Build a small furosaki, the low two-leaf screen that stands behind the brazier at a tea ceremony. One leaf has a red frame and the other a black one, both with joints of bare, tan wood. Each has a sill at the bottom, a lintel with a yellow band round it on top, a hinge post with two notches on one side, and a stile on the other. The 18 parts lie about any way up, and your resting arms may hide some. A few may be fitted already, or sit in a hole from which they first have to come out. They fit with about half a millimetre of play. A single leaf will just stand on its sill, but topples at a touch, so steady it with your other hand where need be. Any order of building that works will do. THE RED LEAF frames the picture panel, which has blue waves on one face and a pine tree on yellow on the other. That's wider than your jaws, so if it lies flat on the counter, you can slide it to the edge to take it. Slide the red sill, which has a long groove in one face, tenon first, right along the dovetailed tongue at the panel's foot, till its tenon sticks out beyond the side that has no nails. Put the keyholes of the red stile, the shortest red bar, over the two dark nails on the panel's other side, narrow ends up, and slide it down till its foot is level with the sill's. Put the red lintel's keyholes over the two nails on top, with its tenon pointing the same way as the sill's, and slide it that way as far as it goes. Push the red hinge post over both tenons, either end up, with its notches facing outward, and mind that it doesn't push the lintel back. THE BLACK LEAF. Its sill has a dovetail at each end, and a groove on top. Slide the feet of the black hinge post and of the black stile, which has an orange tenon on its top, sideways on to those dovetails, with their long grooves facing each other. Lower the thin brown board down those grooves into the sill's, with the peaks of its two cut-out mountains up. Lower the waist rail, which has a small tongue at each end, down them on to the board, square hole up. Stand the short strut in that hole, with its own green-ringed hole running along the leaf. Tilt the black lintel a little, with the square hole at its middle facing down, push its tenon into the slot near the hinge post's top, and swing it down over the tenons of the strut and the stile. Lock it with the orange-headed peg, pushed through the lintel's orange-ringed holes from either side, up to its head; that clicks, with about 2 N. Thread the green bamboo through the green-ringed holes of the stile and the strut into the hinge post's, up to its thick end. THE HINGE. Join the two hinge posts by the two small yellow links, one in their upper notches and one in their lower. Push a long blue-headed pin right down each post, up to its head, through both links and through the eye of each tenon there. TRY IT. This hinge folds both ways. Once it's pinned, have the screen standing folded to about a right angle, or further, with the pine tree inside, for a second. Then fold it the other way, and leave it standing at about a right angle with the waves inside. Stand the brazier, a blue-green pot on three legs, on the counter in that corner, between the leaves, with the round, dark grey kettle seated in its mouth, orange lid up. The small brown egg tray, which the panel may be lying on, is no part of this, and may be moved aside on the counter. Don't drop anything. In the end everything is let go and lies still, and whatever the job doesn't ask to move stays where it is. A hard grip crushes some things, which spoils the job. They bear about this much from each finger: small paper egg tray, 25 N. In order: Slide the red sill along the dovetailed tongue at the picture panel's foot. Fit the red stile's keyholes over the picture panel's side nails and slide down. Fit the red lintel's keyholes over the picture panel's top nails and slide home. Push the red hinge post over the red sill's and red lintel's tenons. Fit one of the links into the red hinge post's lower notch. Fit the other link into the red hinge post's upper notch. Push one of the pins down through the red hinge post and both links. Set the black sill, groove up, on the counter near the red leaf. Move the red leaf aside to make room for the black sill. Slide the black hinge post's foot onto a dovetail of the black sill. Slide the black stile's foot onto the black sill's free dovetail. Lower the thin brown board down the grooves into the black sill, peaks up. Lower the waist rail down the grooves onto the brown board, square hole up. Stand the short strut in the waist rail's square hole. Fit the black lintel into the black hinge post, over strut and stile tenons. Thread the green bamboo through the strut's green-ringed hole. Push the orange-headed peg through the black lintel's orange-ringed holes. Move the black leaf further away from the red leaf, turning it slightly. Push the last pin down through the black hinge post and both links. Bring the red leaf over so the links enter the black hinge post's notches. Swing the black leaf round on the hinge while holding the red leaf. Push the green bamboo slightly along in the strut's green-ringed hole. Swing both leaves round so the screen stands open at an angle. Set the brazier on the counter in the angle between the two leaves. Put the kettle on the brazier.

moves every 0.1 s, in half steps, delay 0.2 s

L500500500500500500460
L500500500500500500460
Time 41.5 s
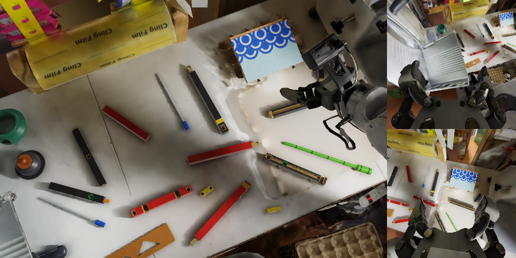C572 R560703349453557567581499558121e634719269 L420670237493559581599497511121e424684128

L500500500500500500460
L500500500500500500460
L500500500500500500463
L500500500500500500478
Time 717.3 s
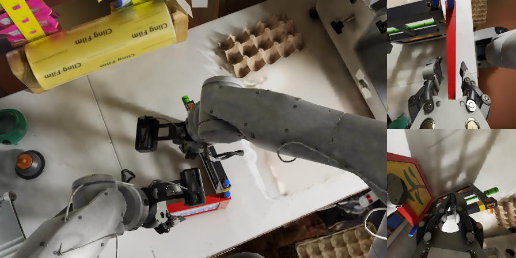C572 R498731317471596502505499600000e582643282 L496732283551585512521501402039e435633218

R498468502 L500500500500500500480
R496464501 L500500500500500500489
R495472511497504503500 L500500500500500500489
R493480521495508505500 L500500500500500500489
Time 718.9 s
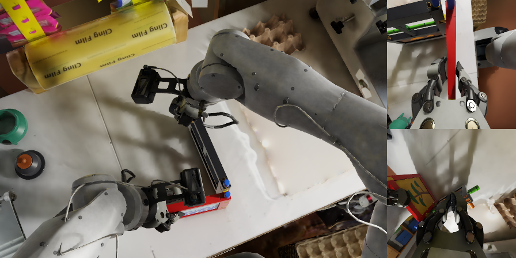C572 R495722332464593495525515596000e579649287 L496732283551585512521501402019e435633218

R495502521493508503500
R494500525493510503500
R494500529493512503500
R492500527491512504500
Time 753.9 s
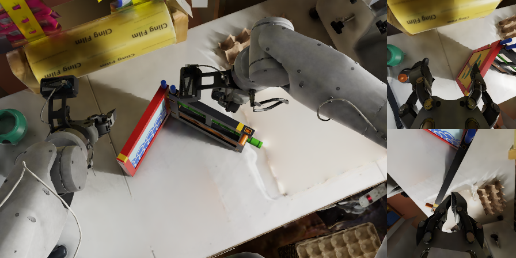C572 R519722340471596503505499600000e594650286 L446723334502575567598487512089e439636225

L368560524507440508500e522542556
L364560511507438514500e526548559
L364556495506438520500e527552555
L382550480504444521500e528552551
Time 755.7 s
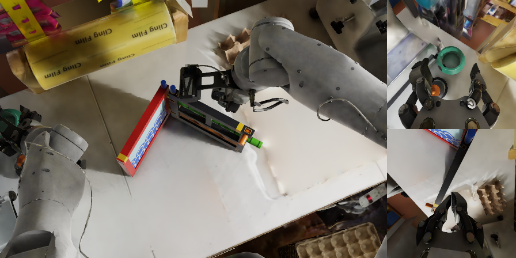C572 R519722340471596503505499600000e594650286 L392744335430557543552500585089e450657248

L489508506500498500500
L489508504
L491508502
L491506502
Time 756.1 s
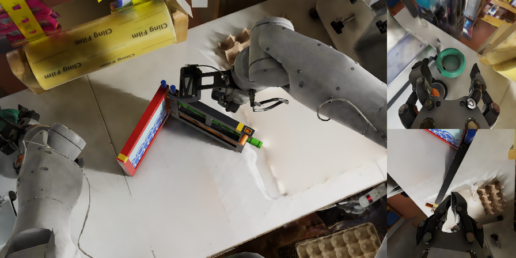C572 R519722340471596503505499600000e594650286 L390746336430557542552500586089e449659248

L491506502
L491506502
L491506502
L491506504
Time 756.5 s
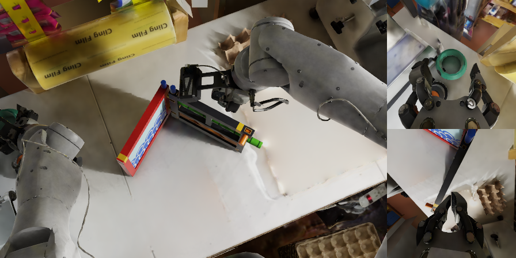C572 R519722340471596503505499600000e594650286 L389747337429557542551500586089e448661249

L491506504
L491506504
L491506504
L491506502
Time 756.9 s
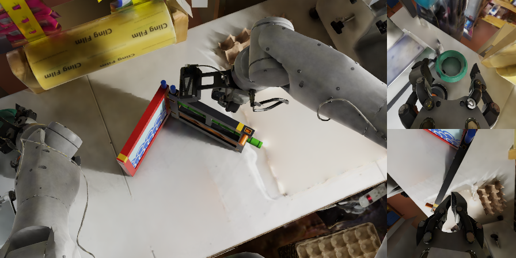C572 R519722340471596503505499600000e594650286 L388748337430557542551500586089e448663250

L494504501
L496502501500500500464
L498500502502500500464
L498500500500500500477
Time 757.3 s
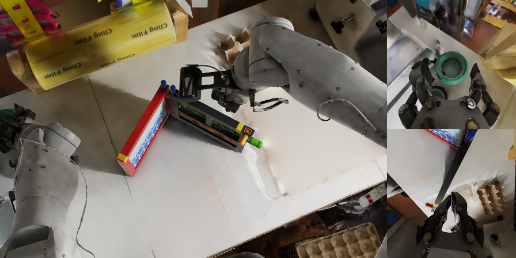C572 R519722340471596503505499600000e594650286 L387749338429557542551500586084e447664250

L500504498500498498486
L500504498500498498486
L500504498500500500486
hold
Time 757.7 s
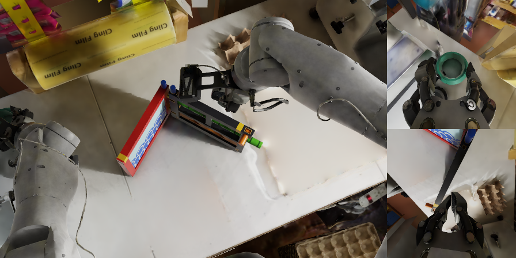C572 R519722340471596503505499600000e594650286 L386748338429556542551500586069e447664250

hold
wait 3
R504490501500500500540 L502490500
R508480502500500500540 L502478500
R509472504502500502540 L502468500
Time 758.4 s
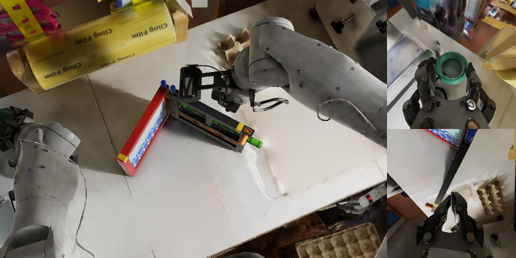C572 R519722340472596503505499600004e594650286 L386748338429556542551500586069e447664250

R509470504502500502520 L499458504
R510470502500502502508 L498452508
R508470502 L499454506
R507476504 L499460506
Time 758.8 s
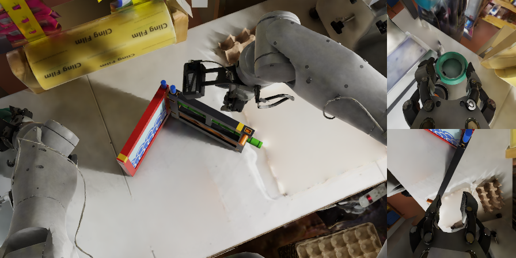C572 R521718340471596503506499600048e596649285 L387745337430558542551500586069e448661249

R511484505502500502500 L503462505
R516488503 L509460504502504502490
R520490502502502502500 L514458503502504502490
R520492502 L514456503503504503490
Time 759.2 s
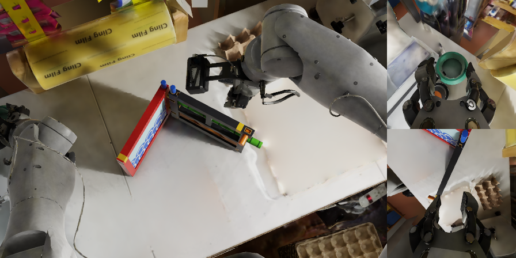C572 R523714341470595503506499600049e597648284 L387740337430558542551500586069e448657247

R520492504502502502500 L514458503503504503490
R520492504 L514456503503504503490
R518494502500502502500 L511460505503504503490
R522494503499502504500e523510497 L516466503502506502490
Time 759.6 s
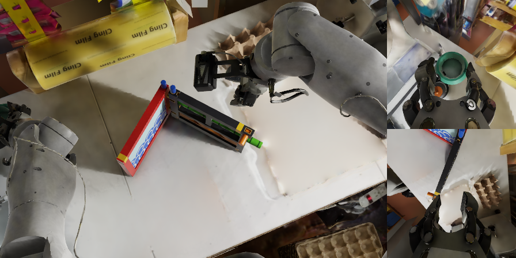C572 R526712341469595504507498600049e600648283 L390735336431558543553500585069e450653245

R526492504 L523470499502508502490
R527488506501502504500 L525470499503508503490
R525488506 L525468499503506503490
R524492503502502502500 L521470498502506502490
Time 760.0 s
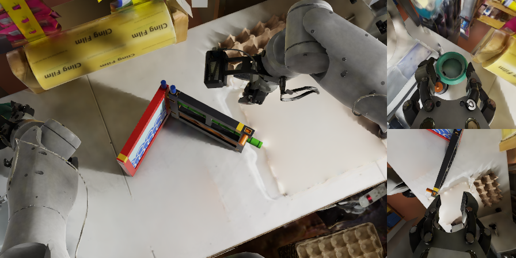C572 R530711342467594504508499600049e604650282 L394731335433558546556500583069e452648243

R526492504502502502500 L523470499503506503490
R526490504501502504500 L523470499503506503490
R528490504 L525470499502508502490
R528492504500502502500 L525470497502508502490
